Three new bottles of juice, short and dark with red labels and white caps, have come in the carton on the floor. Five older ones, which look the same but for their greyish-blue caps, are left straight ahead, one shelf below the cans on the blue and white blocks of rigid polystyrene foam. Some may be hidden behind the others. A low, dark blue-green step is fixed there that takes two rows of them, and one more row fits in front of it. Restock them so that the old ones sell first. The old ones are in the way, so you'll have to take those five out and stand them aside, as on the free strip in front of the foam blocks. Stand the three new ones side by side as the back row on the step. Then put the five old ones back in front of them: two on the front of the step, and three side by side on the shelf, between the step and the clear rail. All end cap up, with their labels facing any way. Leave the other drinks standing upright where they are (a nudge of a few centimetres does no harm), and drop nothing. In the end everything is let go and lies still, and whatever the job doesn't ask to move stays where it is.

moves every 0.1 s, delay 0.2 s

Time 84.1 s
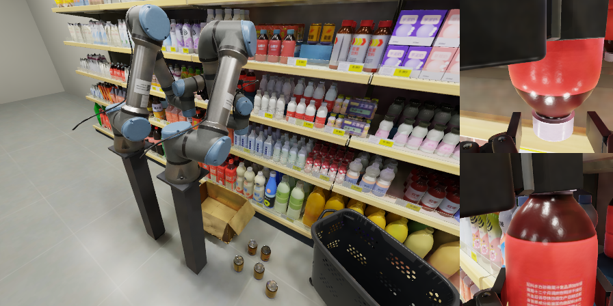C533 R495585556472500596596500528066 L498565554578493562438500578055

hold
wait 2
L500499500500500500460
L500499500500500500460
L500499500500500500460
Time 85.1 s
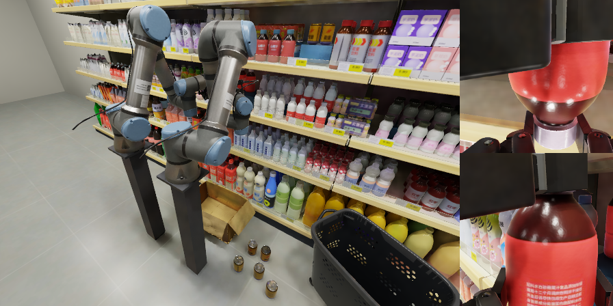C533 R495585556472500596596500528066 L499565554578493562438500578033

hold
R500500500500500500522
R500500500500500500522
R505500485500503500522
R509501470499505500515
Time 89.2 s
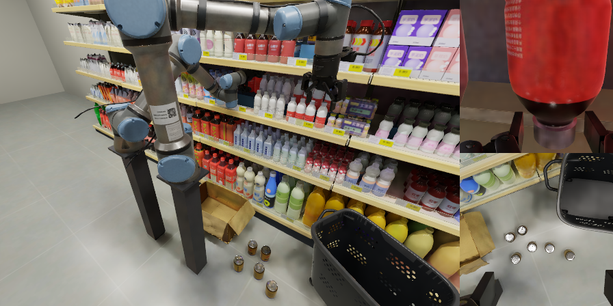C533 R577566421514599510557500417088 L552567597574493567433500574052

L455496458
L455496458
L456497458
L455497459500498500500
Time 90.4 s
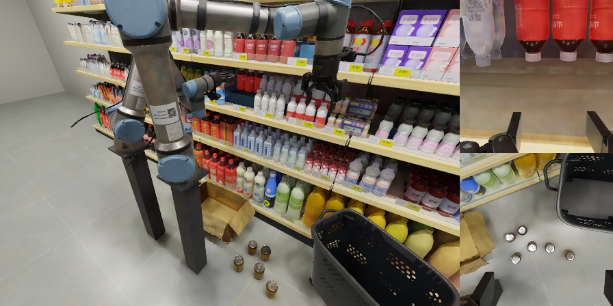C533 R577566421514599510557500417088 L503562554568494573427500568054

L493428501500499499500
L494428503
L496428504
L496427504
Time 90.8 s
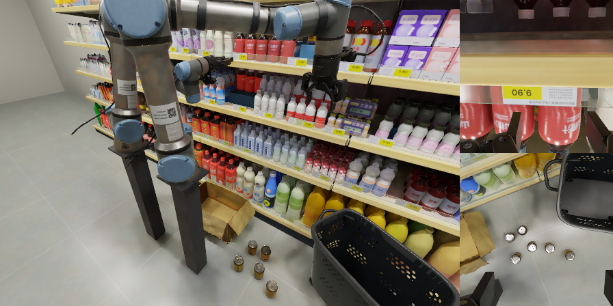C533 R577566421514599510557500417088 L498540553567493574426500567054

L503438513500498500500
L510449520500496500500
L516472524500495500500
L516485522501496500500
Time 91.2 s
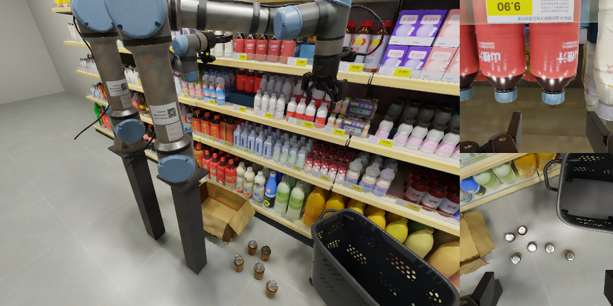C533 R577566421514599510557500417088 L498516556566493575425500566054

L510497513
L504498505
hold
hold
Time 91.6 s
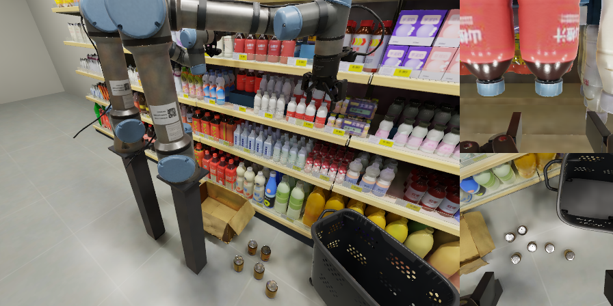C533 R577566421514599510557500417088 L503510563562493578422500562054

hold
L506500507
L513500515
L520500524
L521501526
L521501527
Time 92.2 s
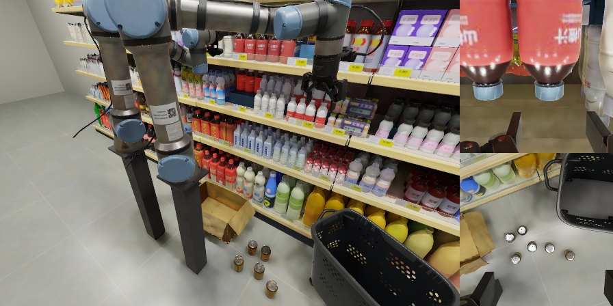C533 R577566421514599510557500417088 L506510566562493578422500562054

L521501526
L518501522
L515501518
L508500510
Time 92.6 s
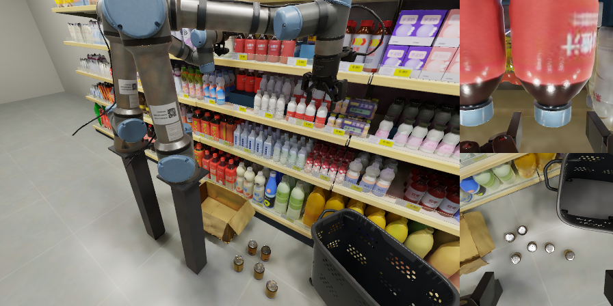C533 R577566421514599510557500417088 L513510575562493578422500562054

L504500505
hold
hold
hold
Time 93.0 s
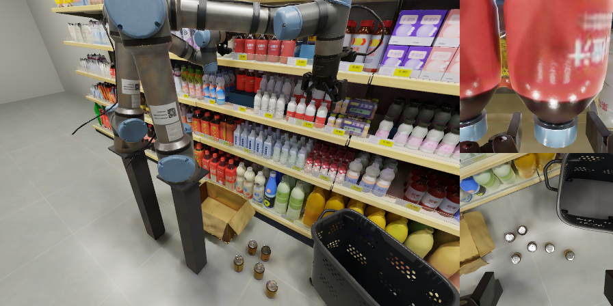C533 R577566421514599510557500417088 L516511579562493578422500562054

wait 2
L500500500499500500460
L500500500499500500460
L500499500500500500460
L499498500501500500463
L499485499501500500467
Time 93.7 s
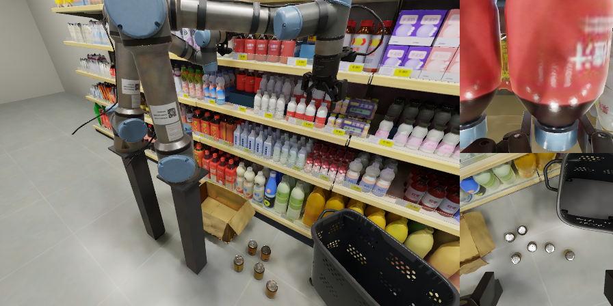C533 R577566421514599510557500417088 L516511579562494578422500562035

L500473499500500500468
L498463497500500500468
L497464496
L488476484500501500490
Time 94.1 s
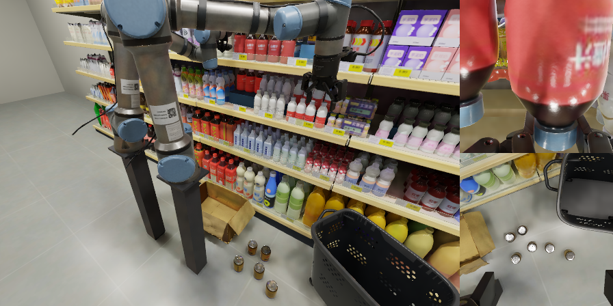C533 R577566421514599510557500417088 L516505579562493578422500562033

L480487474
L469498460500503500490
L465499455
L464508453500503500490
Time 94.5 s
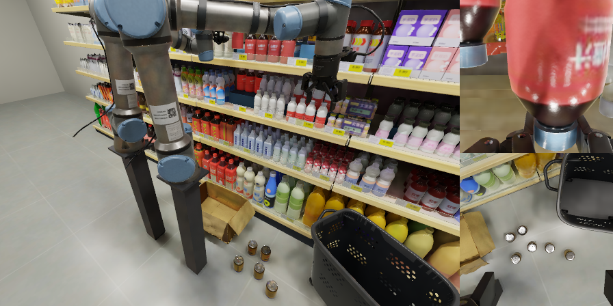C533 R577566421514599510557500417088 L511498573563493577422500563033

L467517456500502500490
L478539469
L488553479500502499490
L498567491
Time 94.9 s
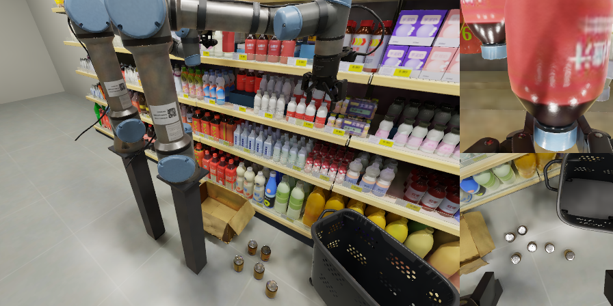C533 R577566421514599510557500417088 L499502557565493575424500565033

L501570494
L504573497
L503573497
L504573497
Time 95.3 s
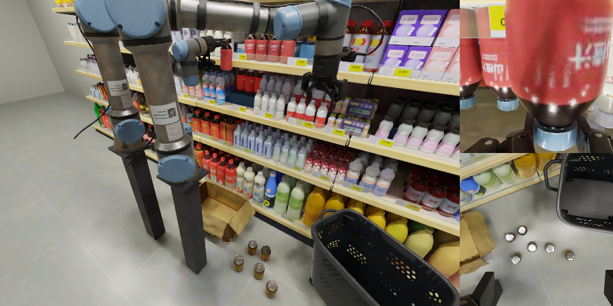C533 R577566421514599510557500417088 L497525553566493575425500566033

L504573498
L511565505500501501490
L517558513
L530536528500502500490
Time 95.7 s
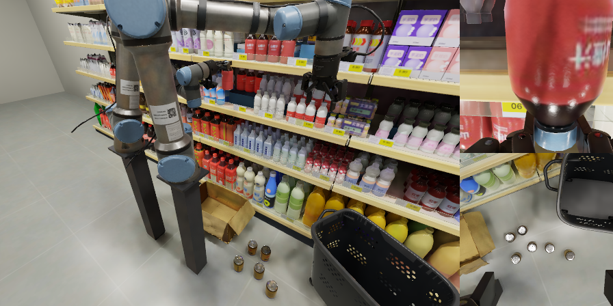C533 R577566421514599510557500417088 L499551553566493574425500567033

L540522539
L548506549500502500490
L549505550
L547501549500502500490
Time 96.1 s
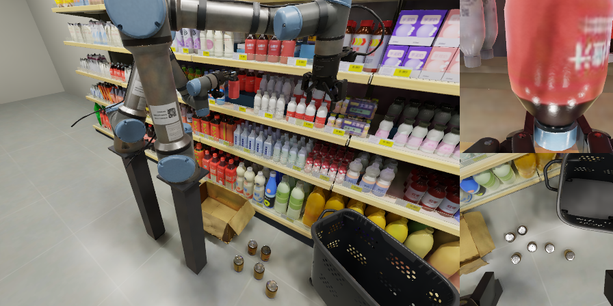C533 R577566421514599510557500417088 L508563561568492573427500568033

L545502546
L540501541
L535502536
L523505524
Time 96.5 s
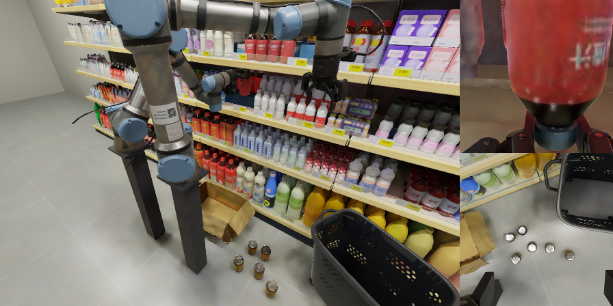C533 R577566421514599510557500417088 L527564581569492572428500569033

L514510515
L505508506
L502504503
hold
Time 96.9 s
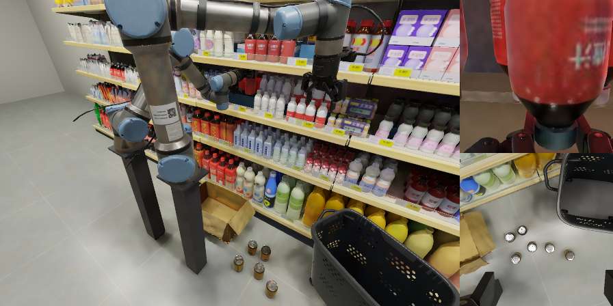C533 R577566421514599510557500417088 L535566589569493572428500569033

hold
hold
L500500500500500500522
L500501500500500500522
L489500488500500500522
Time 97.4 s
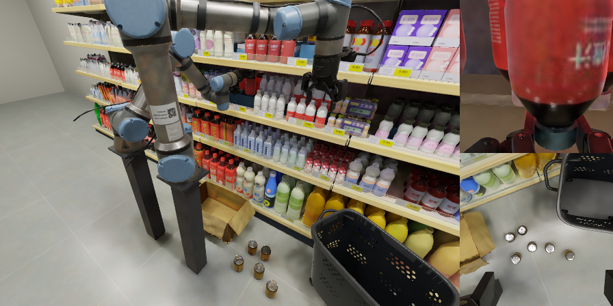C533 R577566421514599510557500417088 L536566590569493572428500569033

L479501477500500501515
L465499463
L460498457
L455498452500499500500
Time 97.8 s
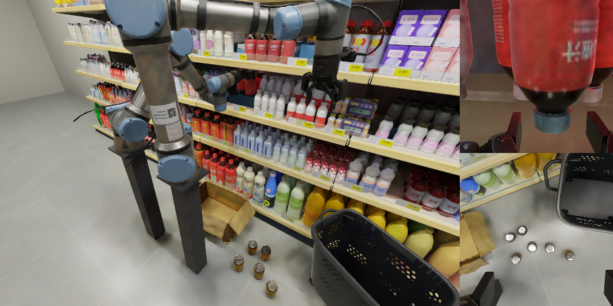C533 R577566421514599510557500417088 L532567586569493572428500569055

L455499452
L455498453500498500500
L455497453
L463484456
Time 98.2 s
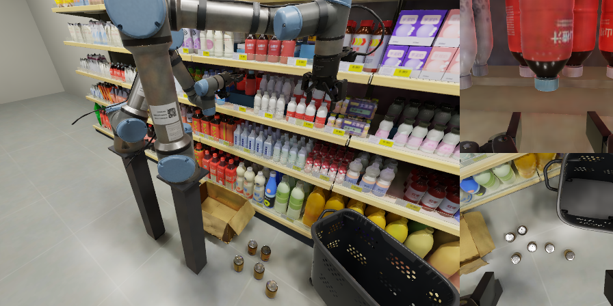C533 R577566421514599510557500417088 L515567568568493573427500569055

L471473460
L488451471
L500439479
L510426487500501499500
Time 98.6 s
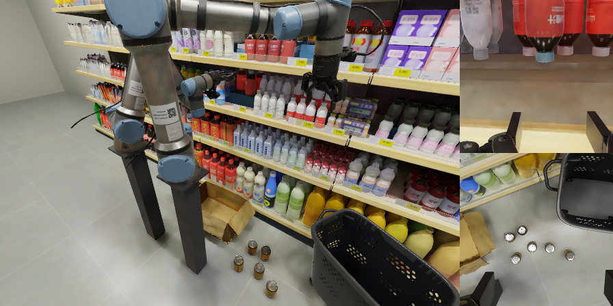C533 R577566421514599510557500417088 L502560553568493573426500568055

L512426488
L514425490500502500500
L514426490
L519435500
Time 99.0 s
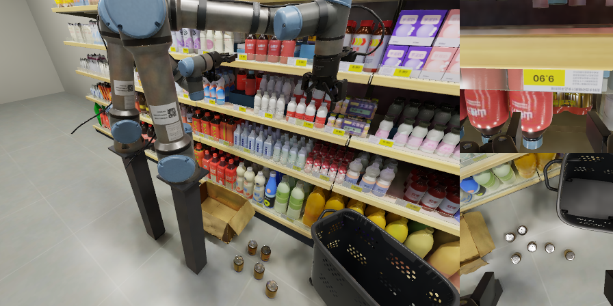C533 R577566421514599510557500417088 L505535548568493573427500568055

L524445508500499500500
L525468517500497500500
L523485519500496500500
L513498513
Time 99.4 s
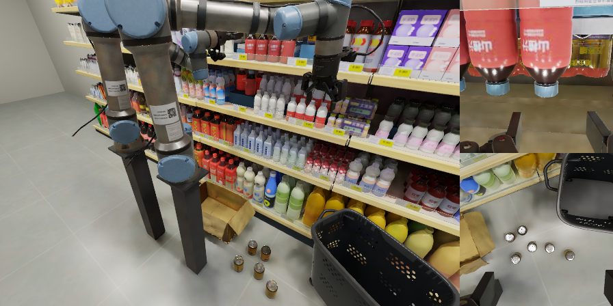C533 R577566421514599510557500417088 L512512549568493573427500569055

L506499505
hold
hold
L507501507
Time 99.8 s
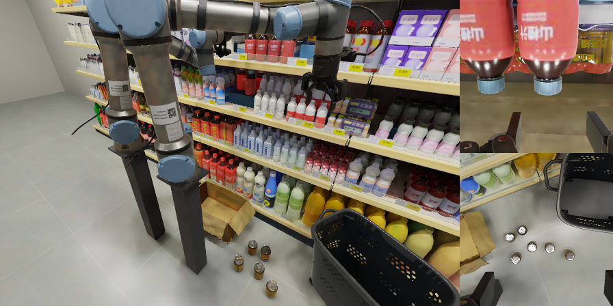C533 R577566421514599510557500417088 L517510553566493575425500566055

L514501514
L520501522
L522502524
L523502526
L523503525
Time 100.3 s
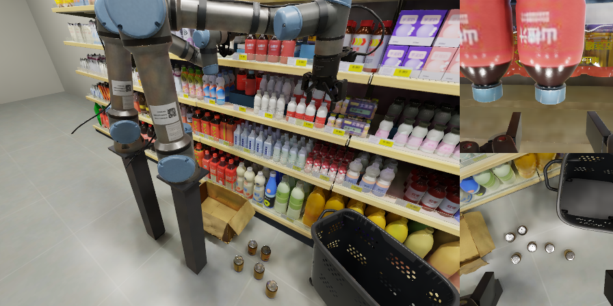C533 R577566421514599510557500417088 L521510558566493575425500566055

L519502521
L515502517
L508501510
L504501505
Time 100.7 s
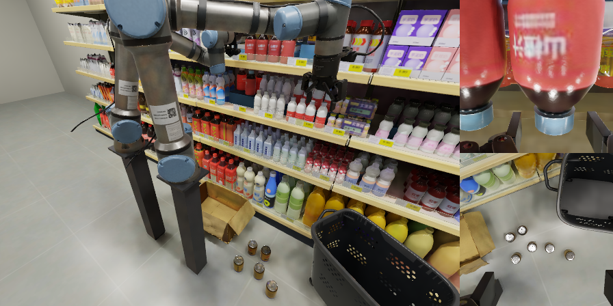C533 R577566421514599510557500417088 L529510566566493575425500566055

hold
hold
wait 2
L500500500500500500460
L500500500500500500460
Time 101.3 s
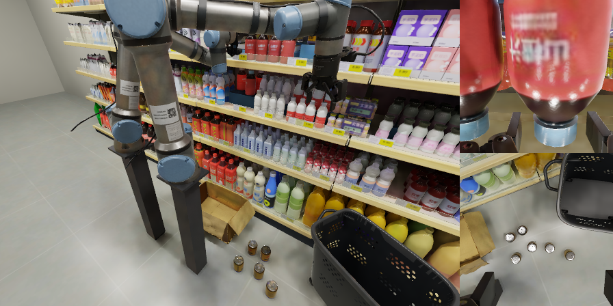C533 R577566421514599510557500417088 L531511568566493575425500566055

L500500500500500500460
L500500500500500500463
L500486500500500500467
L499473500500500500467
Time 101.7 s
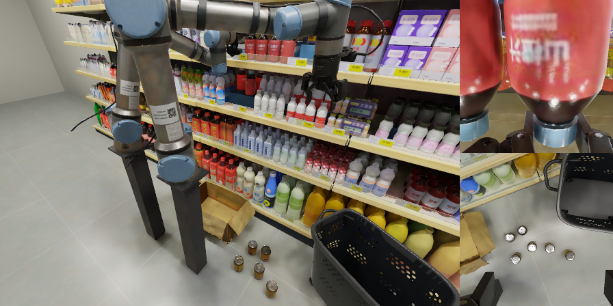C533 R577566421514599510557500417088 L531511568566493575425500566033

L497462498500500500467
L495462496
L486474484500501499490
L477486473501502499490
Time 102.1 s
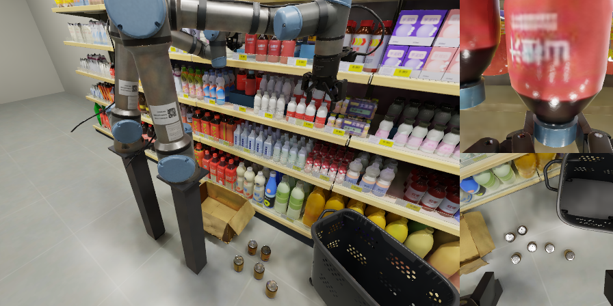C533 R577566421514599510557500417088 L530502568566494575425500566033

L465497459500503499490
L460497455501503500490
L457508457
L458517464501502500490
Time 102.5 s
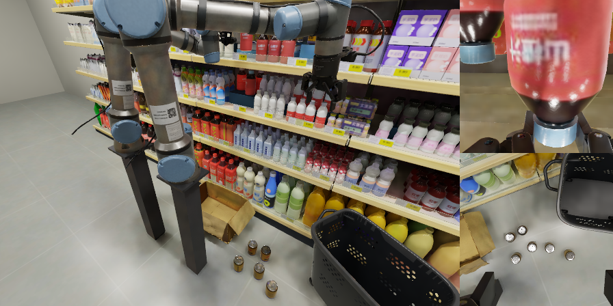C533 R577566421514599510557500417088 L522498558568494573427500568033

L464539481500500499490
L469551494
L476564508500498500490
L478566512500498500490
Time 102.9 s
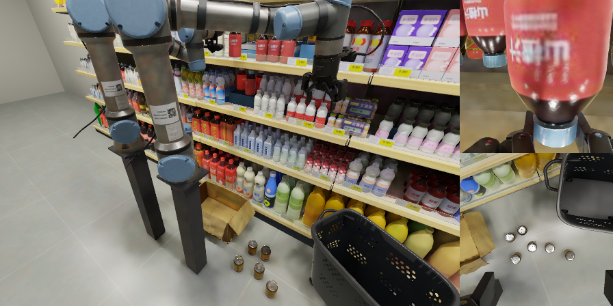C533 R577566421514599510557500417088 L507507547569493572428500569033

L480568515500497500490
L479568515
L480568515500498500490
L479568514500498500490
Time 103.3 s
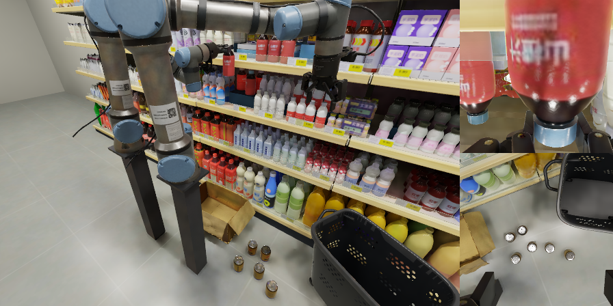C533 R577566421514599510557500417088 L499531552567493574426500567033

L486563519500497500490
L492558525500497500490
L510539538500497500490
L523524547500497500490
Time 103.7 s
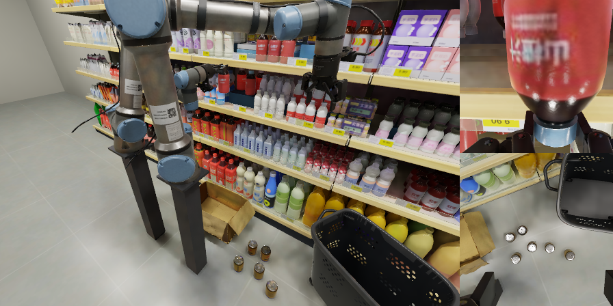C533 R577566421514599510557500417088 L493556558565493576424500565033

L536508555500496500490
L540504557500496500490
L541499557500497500490
L539500555
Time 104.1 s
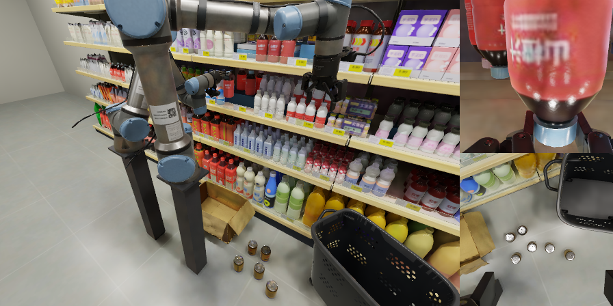C533 R577566421514599510557500417088 L502565576561493579421500561033

L534500547
L531500541
L521503527
L513508517
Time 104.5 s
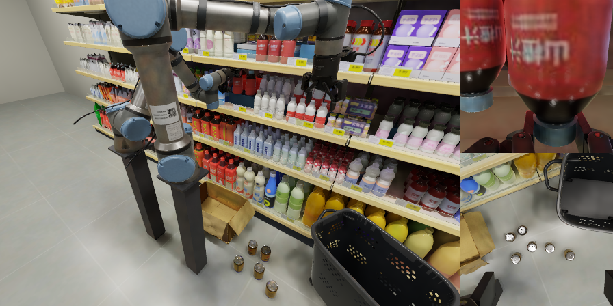C533 R577566421514599510557500417088 L516565595560494580420500560033

L504507506
L501502502
hold
hold
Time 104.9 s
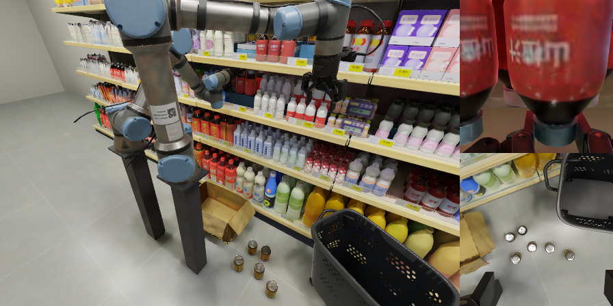C533 R577566421514599510557500417088 L520566601560493580420500560033

L500501500500499500522
L500502500500499500522
L491501488500499500522
L482501475500500500515
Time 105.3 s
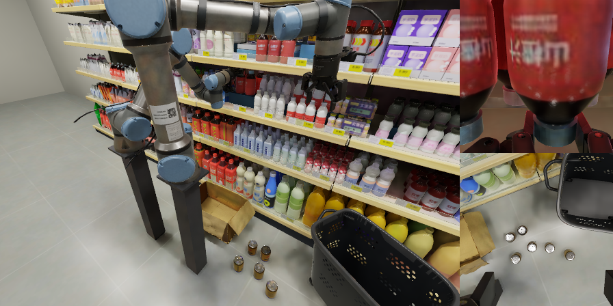C533 R577566421514599510557500417088 L520566601559493580420500559036

L471498459
L466497453500501500500
L463497448500502500500
L462498448500503500500
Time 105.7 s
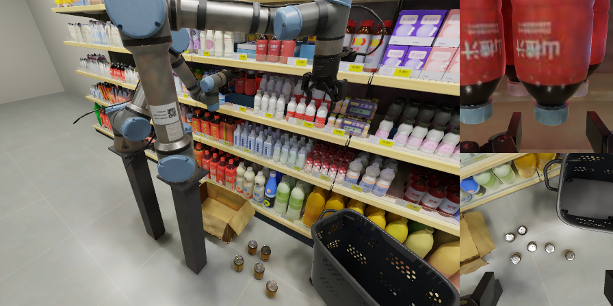C533 R577566421514599510557500417088 L513567591559494580419500559054

L463498447501503499500
L463497447501503499500
L474486449500503499500
L483477451500504500500
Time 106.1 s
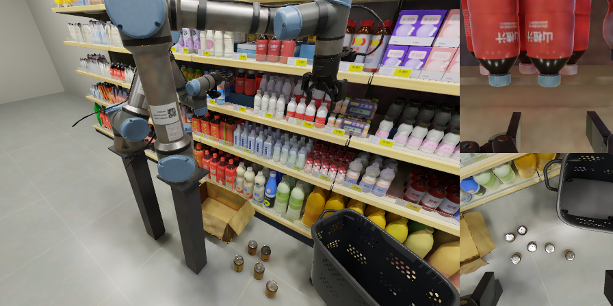C533 R577566421514599510557500417088 L499567572562493578422500562054

L505459458500504500500
L518450465501504500500
L531439471500504500500
L532439473500504500500
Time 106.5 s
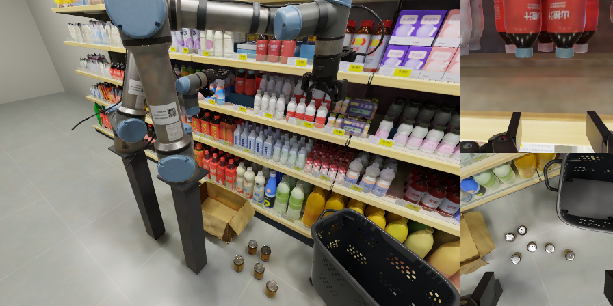C533 R577566421514599510557500417088 L496557556566494575425500566054

L534437474500504500500
L534439474501504499500
L535438475501504499500
L536439475500504499500
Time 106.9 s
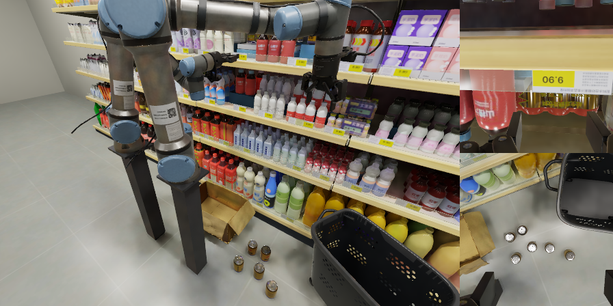C533 R577566421514599510557500417088 L508535546570494572428500570054

L538447487
L541456498500500500500
L535475511500498500500
L527487514500497500500
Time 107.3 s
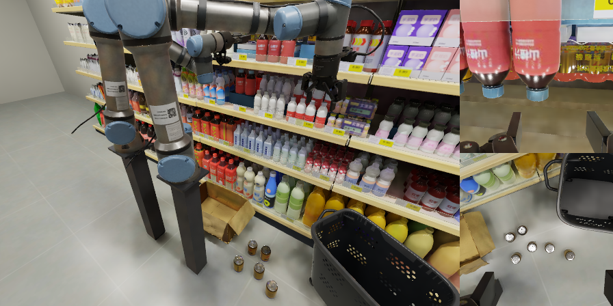C533 R577566421514599510557500417088 L522515539572493569431500573054

L513498511
L505498505
hold
hold
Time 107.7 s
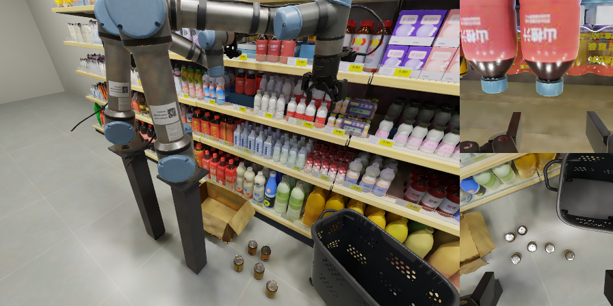C533 R577566421514599510557500417088 L530510543571493570429500571054

L507500507
L514500515
L521501522
L523501523
L524501524
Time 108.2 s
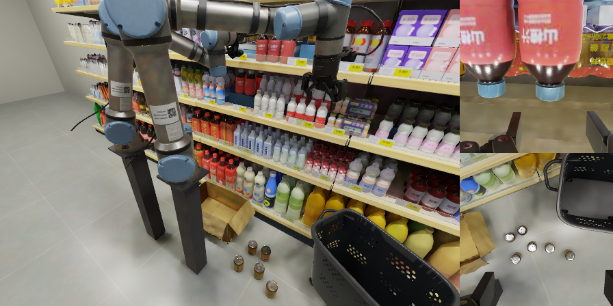C533 R577566421514599510557500417088 L534510546571493571429500571054

L524501524
L520501520
L516501516
L509501509
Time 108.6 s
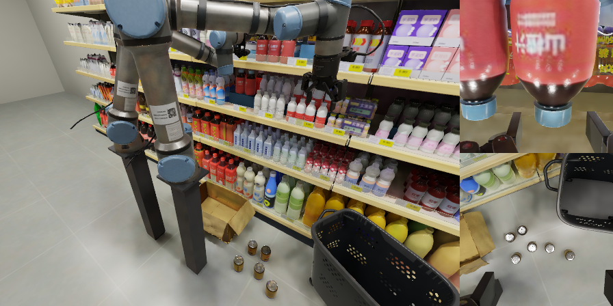C533 R577566421514599510557500417088 L542510555571493571429500571054

L504501504
hold
hold
hold
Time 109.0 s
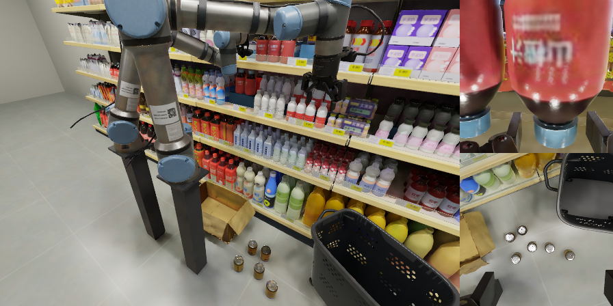C533 R577566421514599510557500417088 L545511558571493571429500571054

L500500500500500500460
L500499500500500500460
L500499500500500500460
L500499500500500500463
L499485500500500500467
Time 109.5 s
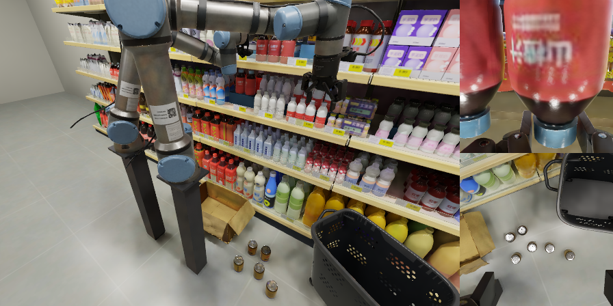C533 R577566421514599510557500417088 L545511558570493571429500571036

L499472500500500500467
L497461497500500500467
L495462495
L483475483
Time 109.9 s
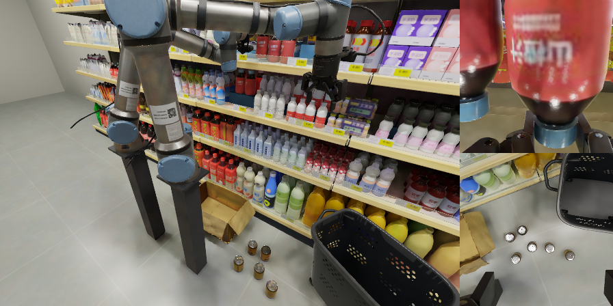C533 R577566421514599510557500417088 L545505558571494571429500571033

L473487473501502499490
L461497461
L457498457501503499490
L455510459500503500490
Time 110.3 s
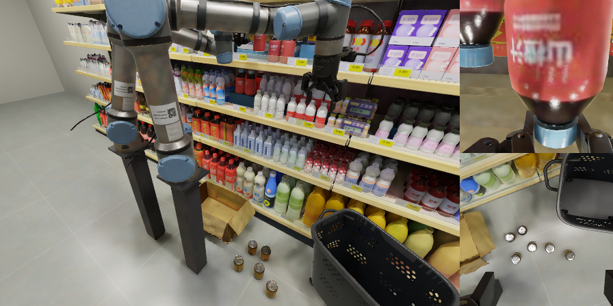C533 R577566421514599510557500417088 L539498551571494570430500571033

L457521466
L467543482
L475556494
L482570506500498500490
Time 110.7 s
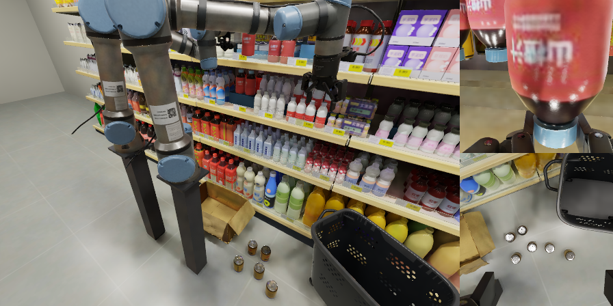C533 R577566421514599510557500417088 L524503538573494568432500574033

L484572509
L485573511
L485572511500498500490
L486573511
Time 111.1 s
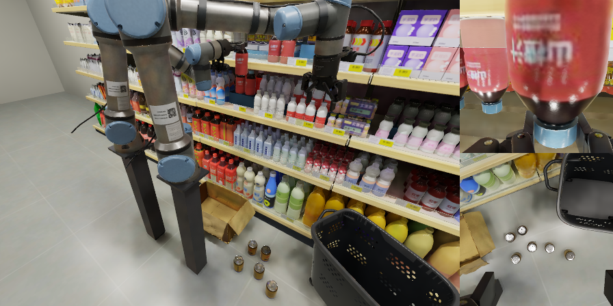C533 R577566421514599510557500417088 L517528539572493569431500572033

L485574511
L490570514500499500490
L494566517
L510548527
